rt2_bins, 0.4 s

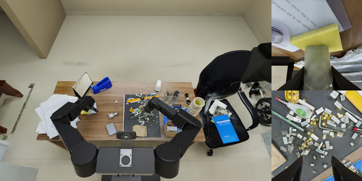R 453 -149 109, 13 17 -98, 79 -61 0, 50. L 490 422 56, 19 56 -81, -95 32 0, 42. Camera -108 -45 1263, 54 0 -84, 1 -100 0

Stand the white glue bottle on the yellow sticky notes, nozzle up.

0 132 146 122 128 128 129 126 128 128 128 128 128 128 79
